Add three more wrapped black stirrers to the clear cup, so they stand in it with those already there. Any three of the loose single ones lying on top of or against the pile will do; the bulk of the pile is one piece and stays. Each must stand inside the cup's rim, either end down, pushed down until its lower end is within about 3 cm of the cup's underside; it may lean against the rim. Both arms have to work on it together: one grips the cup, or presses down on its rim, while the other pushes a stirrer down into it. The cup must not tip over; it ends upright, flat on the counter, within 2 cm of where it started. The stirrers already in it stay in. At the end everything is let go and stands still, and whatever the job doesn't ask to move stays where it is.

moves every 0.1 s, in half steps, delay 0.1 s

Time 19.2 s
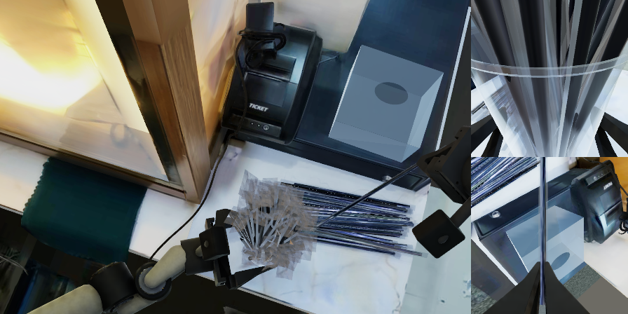C572 R560681307462583541428446543004e594648204 L516734288598508520520500402075e400709227

R439450514525472480500
R436454508528472481500
R437460504526472482500
R437468498526472482500
R436476494524472481500
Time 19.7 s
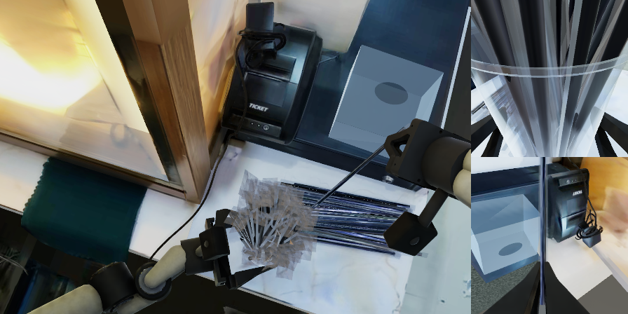C572 R547670309465578552413453513004e590645207 L516734288598508520520500402075e400709227

R436484487524472481500
R439494484524472481500
R439510478523470485500
R446516478523470487500
R459538474520470490500
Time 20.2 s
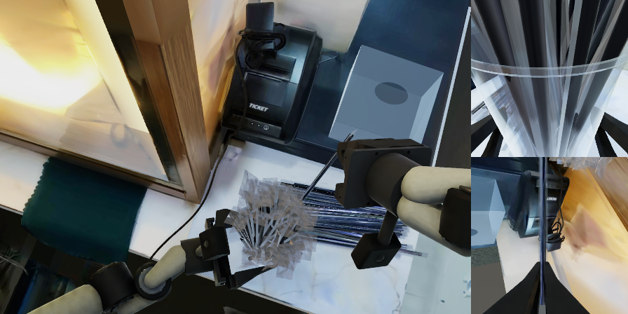C572 R531668306465572559407470481004e590646207 L516734288598508520520500402075e400709227

R465554473519472492500
R480544481510482497500
R485548484506482500500
R483552484510480499500
R482552482506482500500
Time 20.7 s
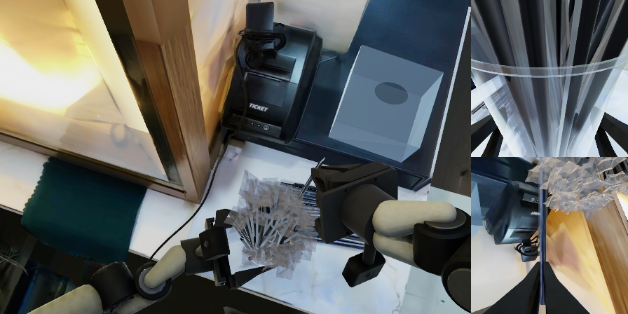C572 R525679301457567560411480459004e594655206 L516734288598508520520500402075e400709227

R488560487501482504500
R489550491504482505500
R488548489504482505500e507504494
R491534492499490502500e502486493
R496518495502492501500
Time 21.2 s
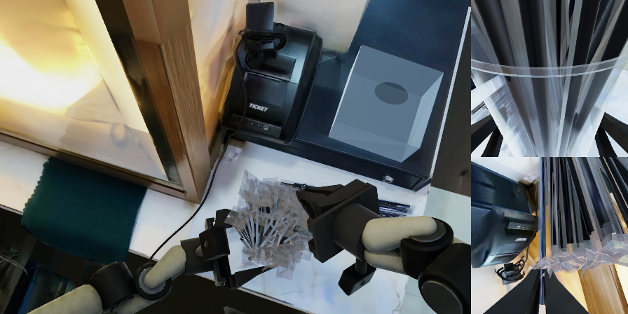C572 R522695298447565554418479446003e596662205 L516734288598508520520500402075e400709227

R493506498507490502500
R494522493501490504500e501494498
R494526493499492502500e500488500
R494516493500494500500
R491514492500494500500
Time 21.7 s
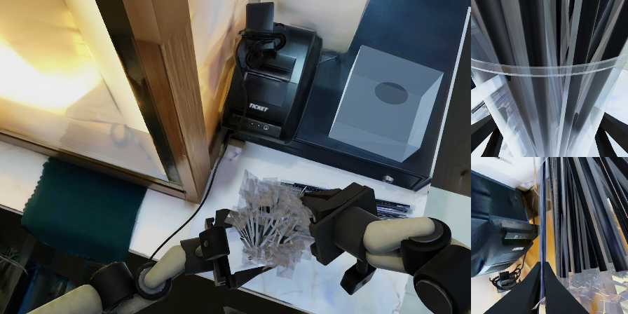C572 R522698298444563553422479441003e597660205 L515734288598508520520500402075e400709227

R494516495
R496520495499494502500
R496524493498494501500e499490502
R498524492e498486501
R497522488495496497500
